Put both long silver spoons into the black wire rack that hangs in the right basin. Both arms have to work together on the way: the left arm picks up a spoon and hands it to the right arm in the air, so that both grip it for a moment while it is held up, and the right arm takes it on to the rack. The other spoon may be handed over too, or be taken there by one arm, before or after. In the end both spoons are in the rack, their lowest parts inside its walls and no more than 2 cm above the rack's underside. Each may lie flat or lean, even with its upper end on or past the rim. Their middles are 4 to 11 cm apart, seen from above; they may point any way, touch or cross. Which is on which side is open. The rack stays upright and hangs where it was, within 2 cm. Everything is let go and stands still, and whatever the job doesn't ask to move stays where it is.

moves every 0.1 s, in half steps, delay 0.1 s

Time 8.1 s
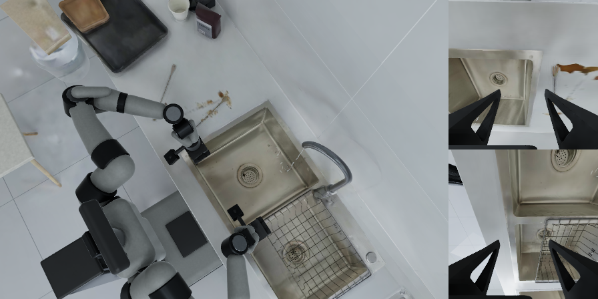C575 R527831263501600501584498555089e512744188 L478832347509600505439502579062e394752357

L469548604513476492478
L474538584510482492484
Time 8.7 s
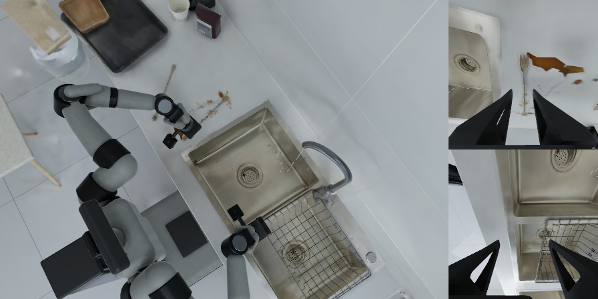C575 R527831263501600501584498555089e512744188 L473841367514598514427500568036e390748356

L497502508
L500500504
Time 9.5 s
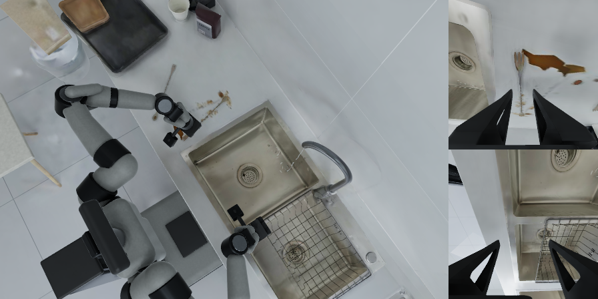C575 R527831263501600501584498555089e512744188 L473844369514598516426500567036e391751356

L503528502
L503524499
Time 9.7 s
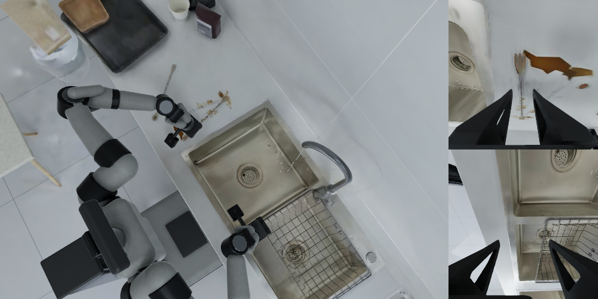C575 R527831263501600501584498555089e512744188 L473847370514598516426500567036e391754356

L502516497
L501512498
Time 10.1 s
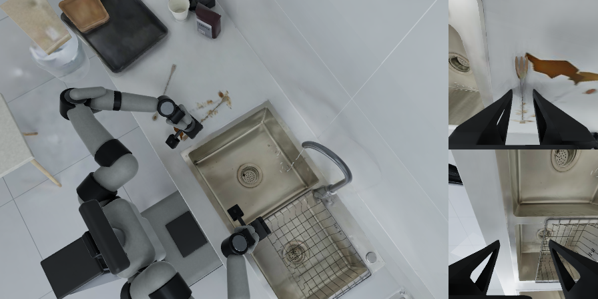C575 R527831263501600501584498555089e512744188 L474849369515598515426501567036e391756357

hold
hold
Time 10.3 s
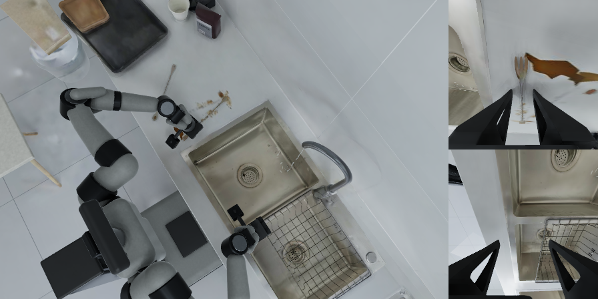C575 R527831263501600501584498555089e512744188 L474849369515598515426500567036e391756357

L498506499
L498510499
L500500500
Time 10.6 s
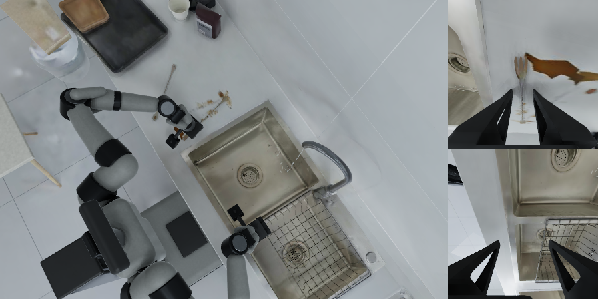C575 R527831263501600501584498555089e512744188 L474849369515598516427500568036e391756357

L500500500
hold
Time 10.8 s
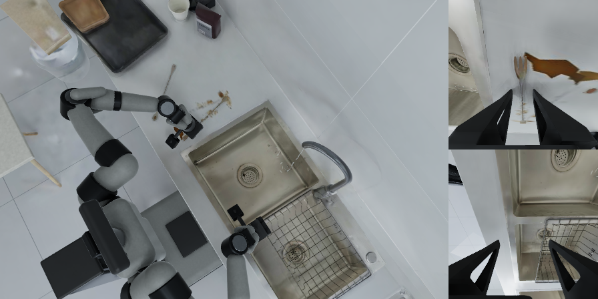C575 R527831263501600501584498555089e512744188 L474849370515598516427500568036e392757357

L499498502
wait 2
L497498501500500500464
L498498499500500500464
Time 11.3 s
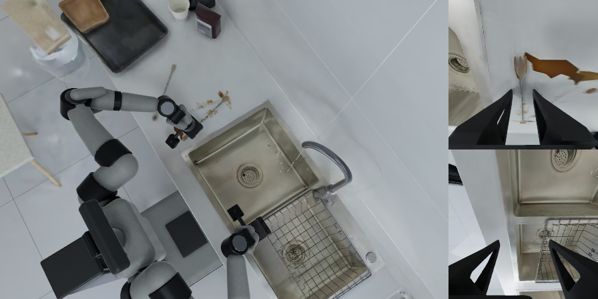C575 R527831263501600501584498555089e512744188 L474849369514598516427500568022e391757357

L499500497500500500477
hold
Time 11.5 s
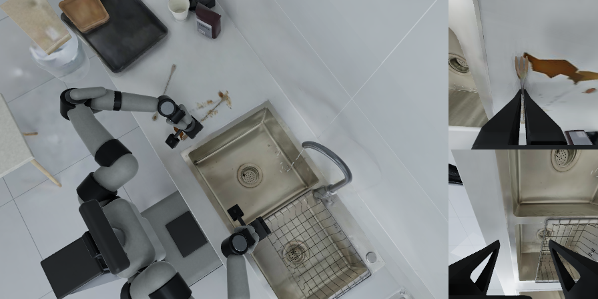C575 R527831263501600501584498555089e512744188 L474849370514598516427500568004e391756357

hold
hold
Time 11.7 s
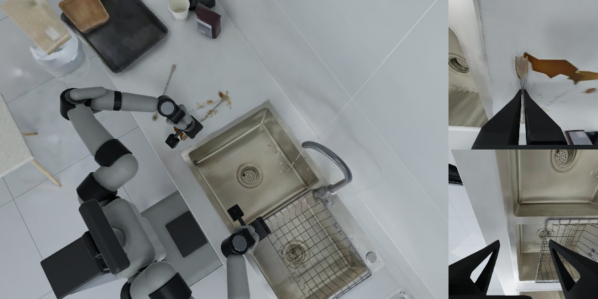C575 R527831263501600501584498555089e512744188 L474849370514598516427500568004e391756357

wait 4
R499498509504494498500 L502486494
R500494519508490498500 L506472487
R501486546518476495500 L515440469501514498496
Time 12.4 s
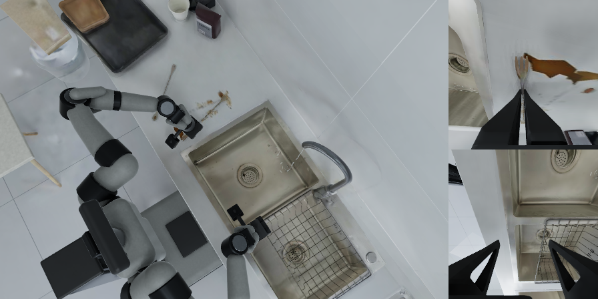C575 R527831265501600503582497558089e512744188 L474847369514598516426500568004e391754356

R502480563526468493500 L521420454501528498496
R503476576533460490500e496480502 L528414423500544500496
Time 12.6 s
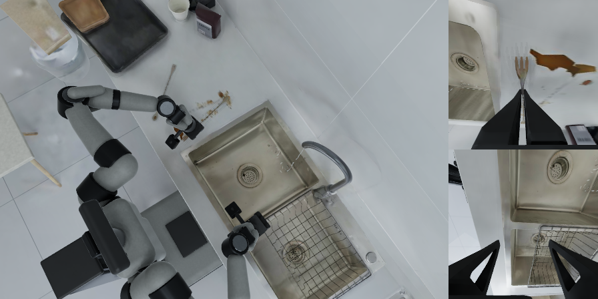C575 R527829272502599513574490566089e511744187 L476840364516598514432500574004e391751356

R503476580535456490500e498482506 L537418407500552500496
R506470587536456488494 L546438389500554500496
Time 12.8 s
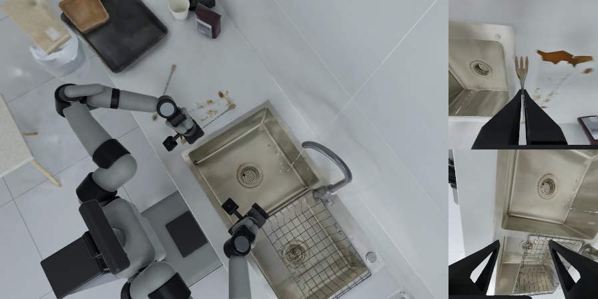C575 R527827278502597524563480575089e511742188 L478833355516598511446499584004e392750357

R505466596539454487494 L553450385500554496496
R499474593538454489491 L550466390498548496496e551546509
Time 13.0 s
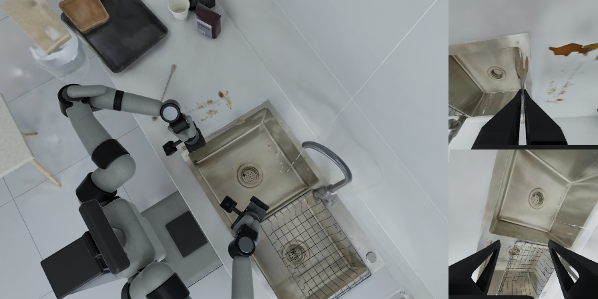C575 R528823288502592538549466580083e512743188 L483827344519598509462499593004e395753357

R494478589537454491495 L543470397497544498496e558536506
R495478592537454491493 L539472425501536498496
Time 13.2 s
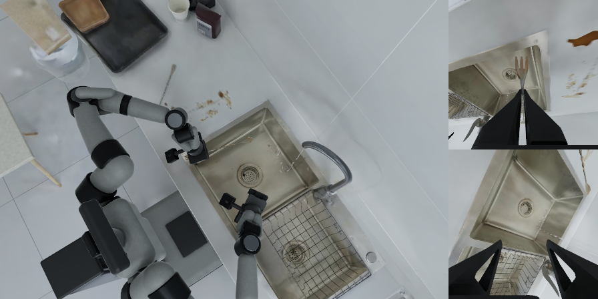C575 R528821297498587549534454582078e514746190 L486826332519598503478501598004e400757358

R494478594537452491500 L535476446502526497496
R486492588536456492500 L520488458501518498496
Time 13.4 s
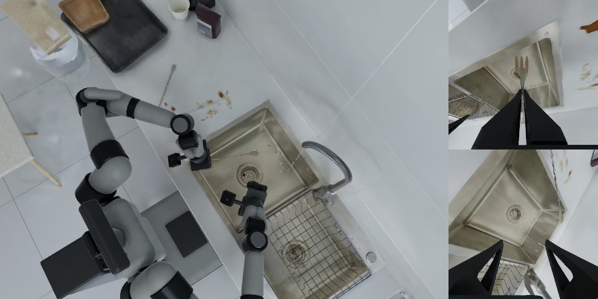C575 R528818306492580559518443580074e516750194 L490823327521598503486500599004e405760359

R480502582533458493500 L512492470498514499496
R473516571527466496500e520552554 L508494488500506500496
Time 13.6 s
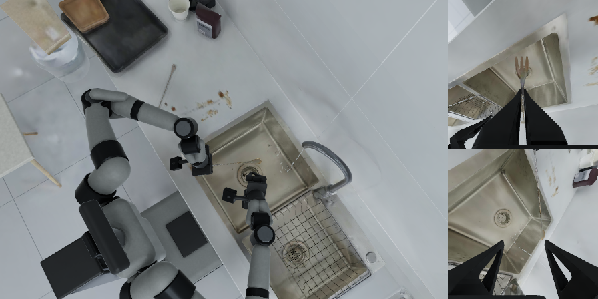C575 R527819314485573566505434575074e519755198 L491822324521598502491500600004e407761359

R474520562521472497500e514548552 L502500497
R473522552513484499500
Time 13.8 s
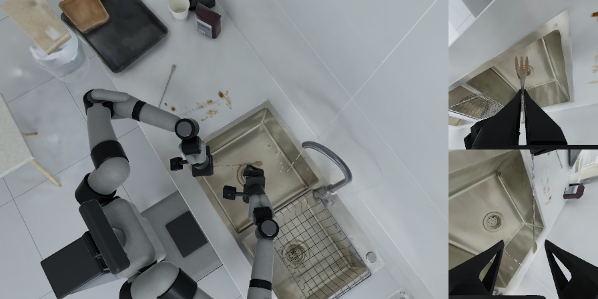C575 R526821319480569570497428570074e520760203 L491822323521598502492500600004e408761359

R472526544506494502500 Le503486499
R479518532502500501473 Le503484499
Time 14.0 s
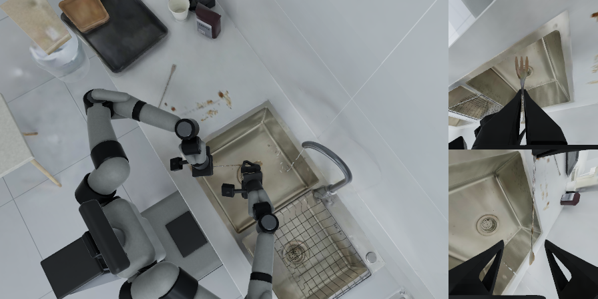C575 R524823323478568570495427568074e521763206 L491822323521598501492500600004e408761359

R488514523502500501473 L503498502
R493508510501500498484 L504498505
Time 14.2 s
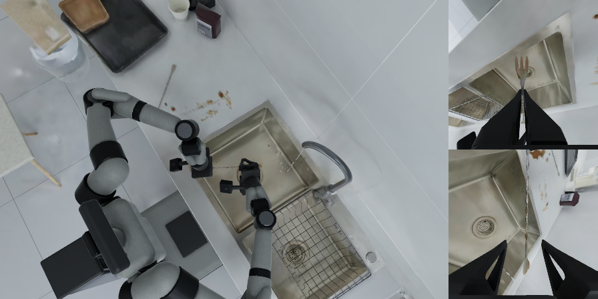C575 R522824326478567571495426568046e521765208 L490822322520598501493501600004e408760359

R497506505
hold
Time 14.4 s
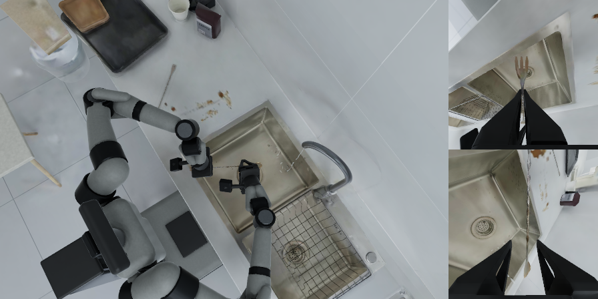C575 R523825326479567571495427568046e521766209 L491822323520598501492500600004e408760359

R496498502
R496498502
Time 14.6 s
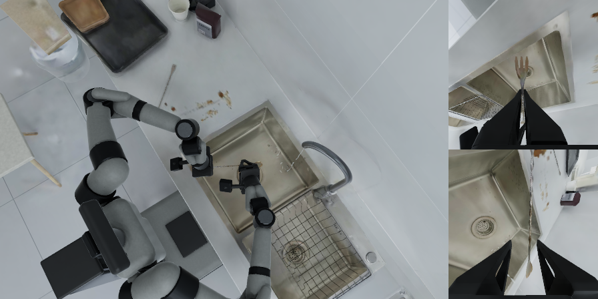C575 R523825326479567571495427568046e521766209 L491821323521598501492500600004e408759359

R496498502
hold
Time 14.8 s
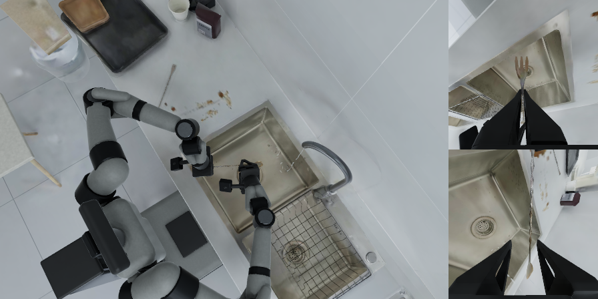C575 R522825326479567571495427568046e521766209 L491821323521598501492500600004e408759359

hold
hold
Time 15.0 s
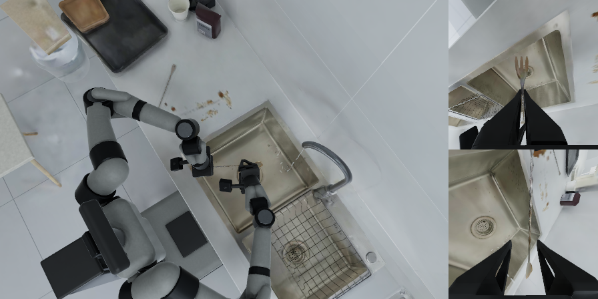C575 R522825326479567571495427568046e521766209 L491822323521598501492500600004e408759359

hold
R498494506500500500483
R500488512499500502483
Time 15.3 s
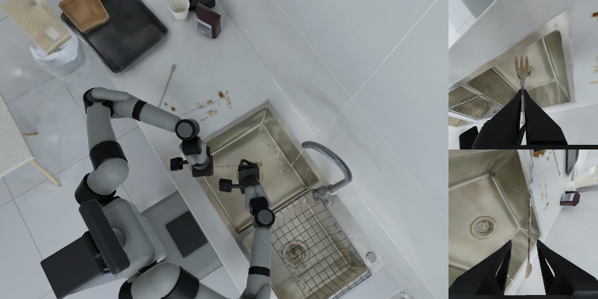C575 R522825327479567571495426568039e521766209 L491822323521598501492500600004e408759359

R498490511499498502461
R500494504500500500472
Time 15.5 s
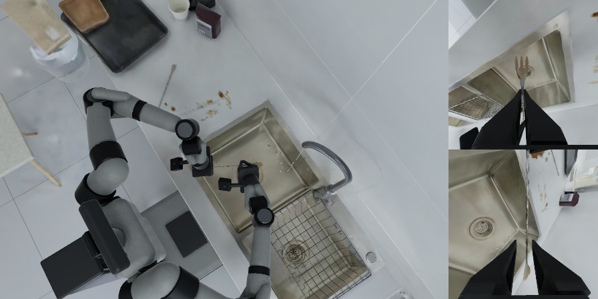C575 R521824328477566571495426567014e521766209 L491822323521598501492500600004e408759359

R504500498500500500486
R505500496500500500495
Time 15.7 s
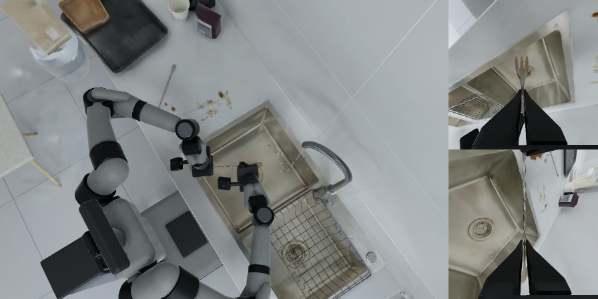C575 R521824328477566571495426567006e521766210 L491822323521598501492500600004e408759359

R504500498498500499495
R504500498498500499495
R504500498
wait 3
L498500499500500500523
L498502499500500500523
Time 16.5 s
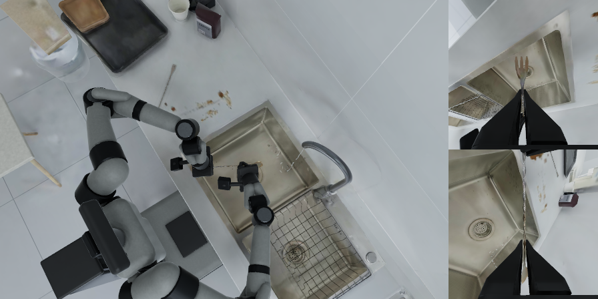C575 R521824328477566571495426567006e521766210 L491822323521598501492500600006e408759359

L500500500500502500519
hold
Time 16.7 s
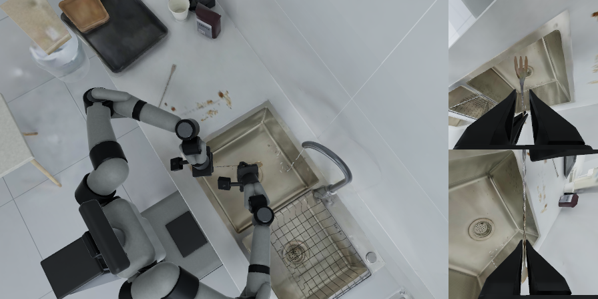C575 R521824328477566571495426567006e521766210 L491822323521598501492500600025e408759359

hold
hold
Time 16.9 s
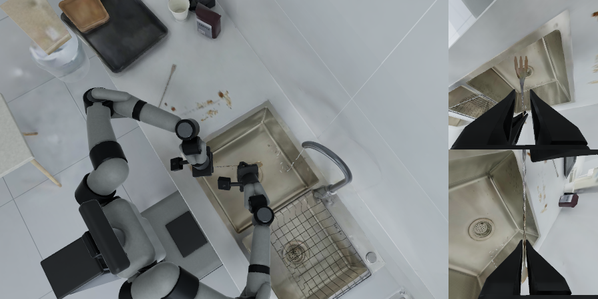C575 R521824328477566571495426567006e521766210 L491822323521598501492500600025e408759359

hold
L493490507
L484478514
R512500489 L463474543500490500500
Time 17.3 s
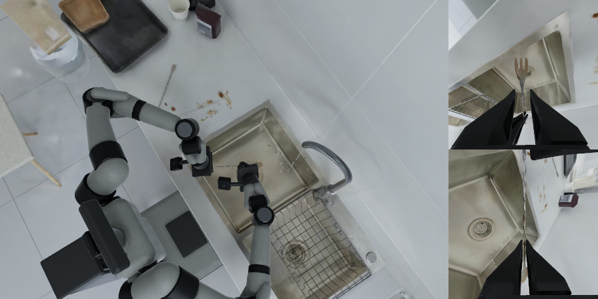C575 R521824328477566571495426567006e521766210 L490821325520598501492501600025e406757359

R521502478499502502495 L447472563501484498500
R548504455495514504495 L427500591503466502505
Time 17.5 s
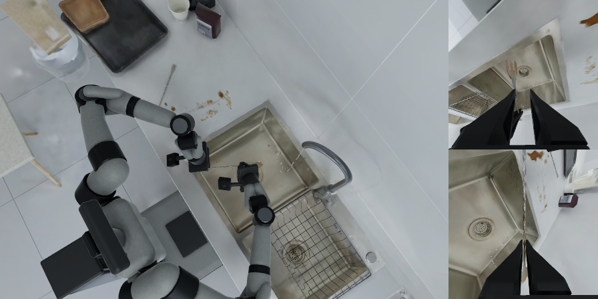C575 R522824327477567571495426567006e521765209 L485817330522598501488502599025e400750358

R570508433492526505495 L415524602502452504505
R590508413488532504495 L409534608502448504506e436390451
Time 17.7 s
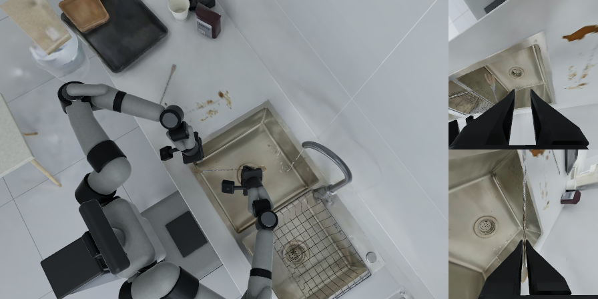C575 R528825320481569570502429570006e521763205 L478819340521598504471502596029e392740354

R596504407487536506495 L410534609502448504500
R604504403487538506495 L415530609503448502506
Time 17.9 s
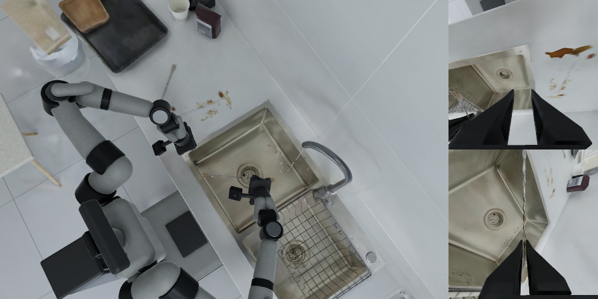C575 R537826312488571569512432572006e519759200 L469823349518598507455502589031e387731350

R602506402487536506495 L420526615504448500505
R600510401487536506495 L414532604501448503506
